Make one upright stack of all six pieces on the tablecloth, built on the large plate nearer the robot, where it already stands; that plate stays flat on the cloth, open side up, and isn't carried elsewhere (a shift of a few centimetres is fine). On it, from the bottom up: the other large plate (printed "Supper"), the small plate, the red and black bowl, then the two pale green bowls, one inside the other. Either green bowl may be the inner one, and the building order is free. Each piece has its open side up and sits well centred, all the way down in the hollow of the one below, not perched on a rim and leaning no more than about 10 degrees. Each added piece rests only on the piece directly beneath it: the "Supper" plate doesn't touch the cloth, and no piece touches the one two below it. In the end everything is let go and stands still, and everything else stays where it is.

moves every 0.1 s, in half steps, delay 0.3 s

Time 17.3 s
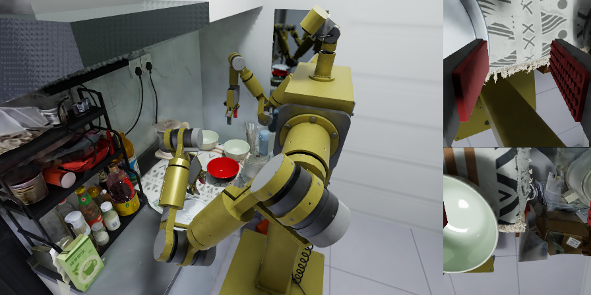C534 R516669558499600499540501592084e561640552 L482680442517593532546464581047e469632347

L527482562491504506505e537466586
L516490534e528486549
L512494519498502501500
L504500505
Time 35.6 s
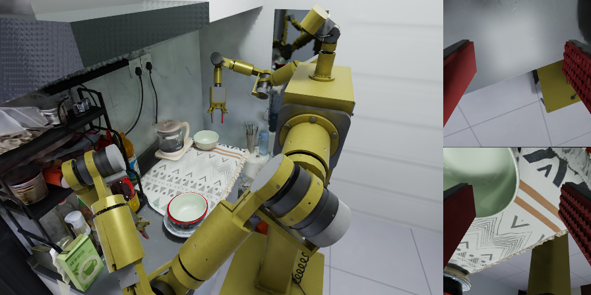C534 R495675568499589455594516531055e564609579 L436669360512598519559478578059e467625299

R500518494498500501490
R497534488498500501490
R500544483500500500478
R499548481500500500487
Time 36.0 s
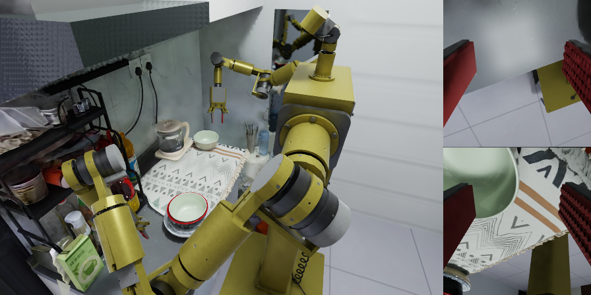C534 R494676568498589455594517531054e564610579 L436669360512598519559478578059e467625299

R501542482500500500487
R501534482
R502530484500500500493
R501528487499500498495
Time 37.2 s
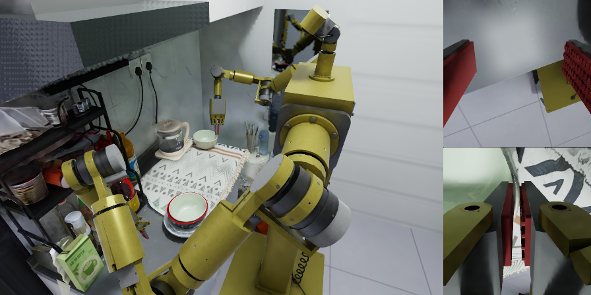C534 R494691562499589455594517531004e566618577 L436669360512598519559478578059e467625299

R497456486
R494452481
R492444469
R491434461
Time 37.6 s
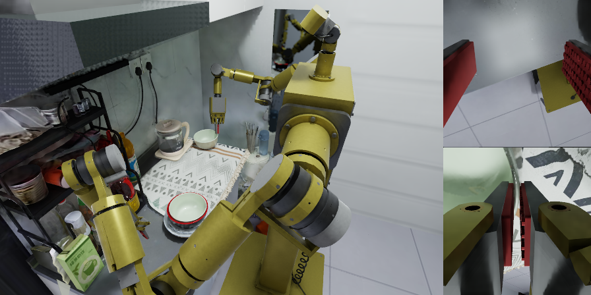C534 R494685560499589455594516530003e565617577 L436669360512598519559478578059e467625299

R492448469
R494468479e487502490
R496486491e493506492
R497496497
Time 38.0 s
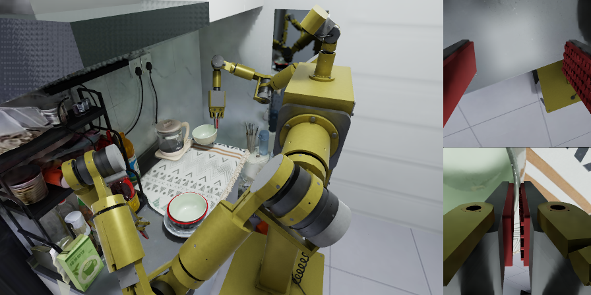C534 R493673554499589455594516530003e564615577 L436669360512598519559478578059e467625299

hold
hold
hold
R499496481
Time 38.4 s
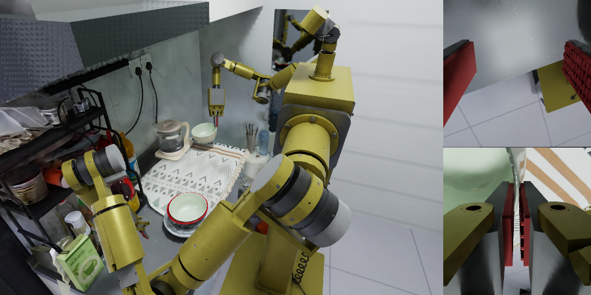C534 R493671552500589455594516531003e563616575 L436669360512598519559478578059e467625299

R496492465
R494488431496498502497
R491484402496496500497
R488480386496496500497
R487478378
R488478375496496502497
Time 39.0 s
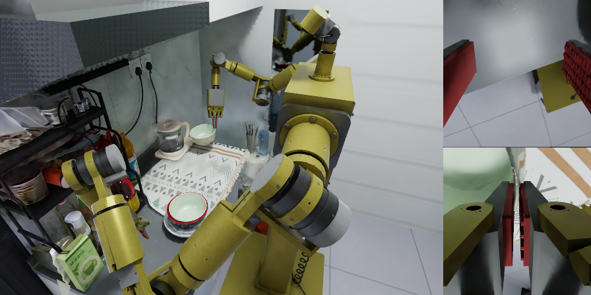C534 R491668539499589454594517530003e560619572 L436669360512598519559478578059e467625299

R488478375494494500497
R488480375496496500497e458520433
R488480375496496500497e457518427
R486482370494496500497
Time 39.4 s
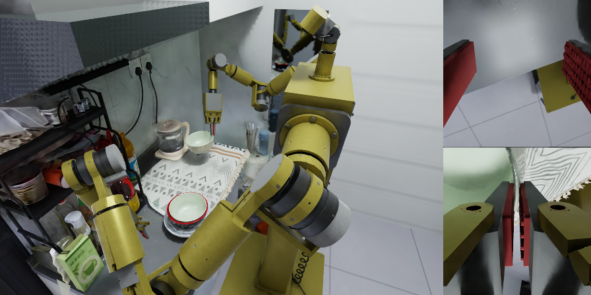C534 R489664512501587451593517532003e553623562 L436669360512598519559478578059e467625299

R487488373496496502497
R489490373496496502497
R487492373496496500497
R490496375496496500497
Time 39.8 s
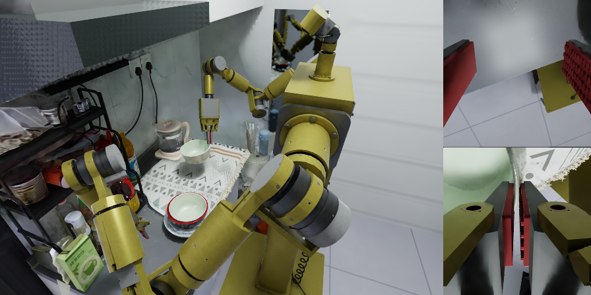C534 R485660485501586448593519533003e545625548 L436669360512598519559478578059e467625299

R490498375496496500497
R489500373496496500497
R489500373496496500497e472472447
R492506378e474468457
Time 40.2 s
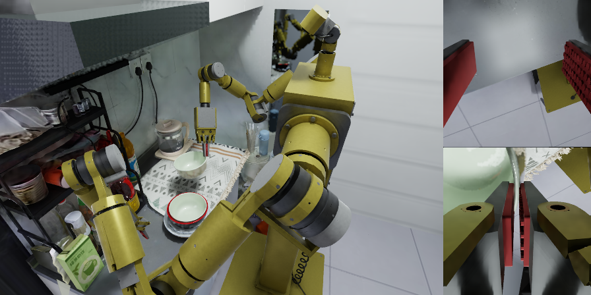C534 R483659458502584446592520535003e539624533 L436669360512598519559478578059e467625299

R489516388497496499497
R494536421
R498554451
R501550476e503504507
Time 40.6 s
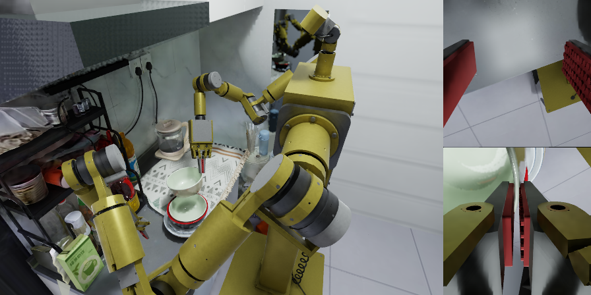C534 R480661431504582443591520536003e534621522 L436669360512598519559478578059e467625299

R503544492e502502521
R502526504
R501506502
hold
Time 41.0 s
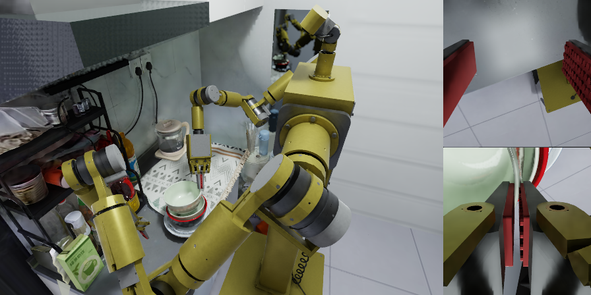C534 R480670424505582443590521537003e533621517 L436669360512598519559478578059e467625299

hold
R503508490
R504516479500500496497
R505520474501500491497
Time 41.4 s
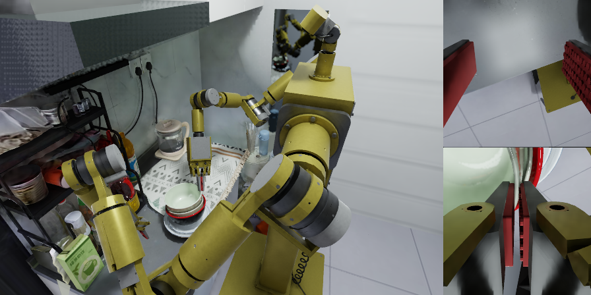C534 R480671424505582443591521537003e533621517 L436669360512598519559478578059e467625299

R505520474501500493497
R502518484
R501518493e498496501
R501516497e498496505
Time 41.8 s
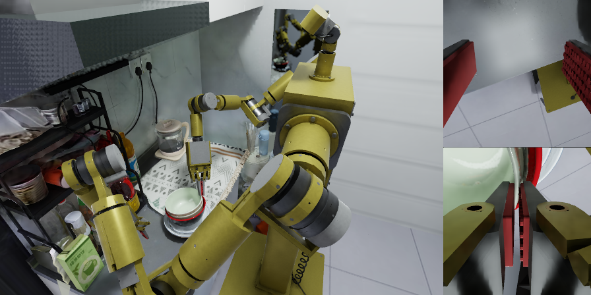C534 R481676420508582443592516537003e533620515 L436669360512598519559478578059e467625299

R501518502
R499510503
hold
hold
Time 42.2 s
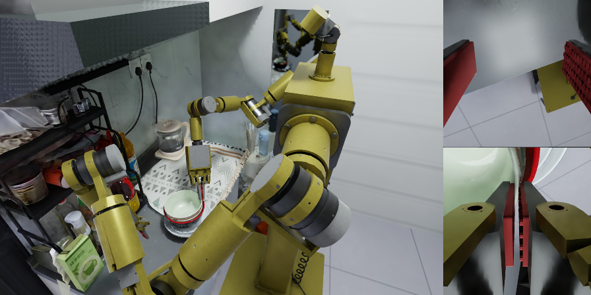C534 R480677418508581442591517537003e533620513 L436669360512598519559478578059e467625299

hold
R500490500
R500478500
R501486491499520498498
R501496482499540498498
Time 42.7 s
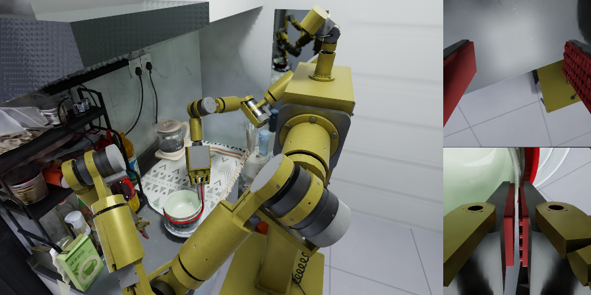C534 R480678418508582443592517536002e533621514 L436669360512598519559478578059e467625299

R504504490498522501498
R506516500
R502514499
R500512500
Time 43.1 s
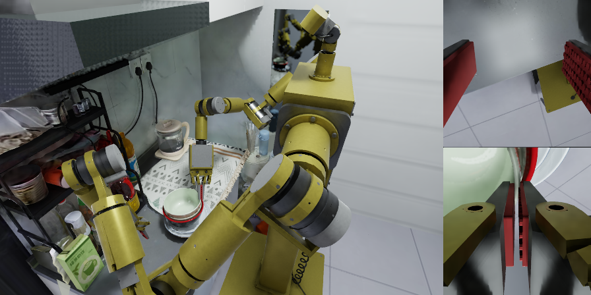C534 R481677416499582443597516520002e535624516 L436669360512598519559478578059e467625299

R500506500e507510491
Re505508491
hold
hold
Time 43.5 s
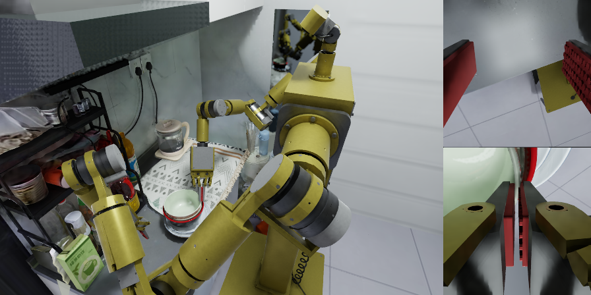C534 R480678416498581442597517520002e536626516 L436669360512598519559478578059e467625299

hold
R503506501
R505510502
R503508501500500500514
R501504502502500499509
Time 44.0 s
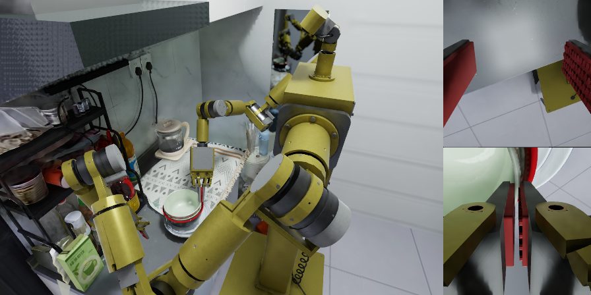C534 R480678416498581441597517520002e537627516 L436669360512598519559478578059e467625299

R501502502502500499511
R499498498
R502484510e503504503
R503468523e503502512
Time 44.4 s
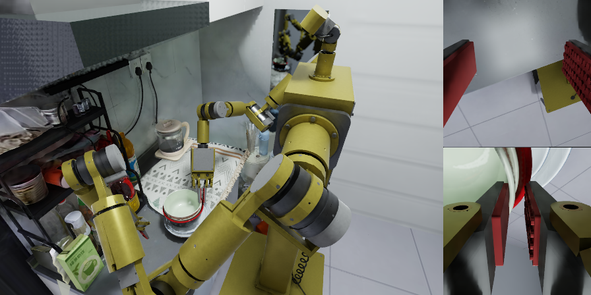C534 R481680417498581442597516520011e537628516 L436669360512598519559478578059e467625299

R499462530
R498460538
R498466559500502500512
R497474579501502502512
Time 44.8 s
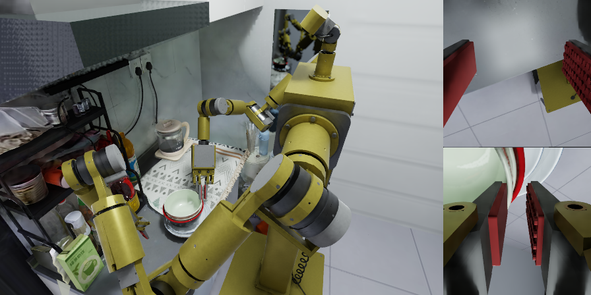C534 R482675421499582443597516521013e538628518 L436669360512598519559478578059e467625299

R494480597501500502522
R494480608500500500515
R494480613500502500523
R495482614500502500515
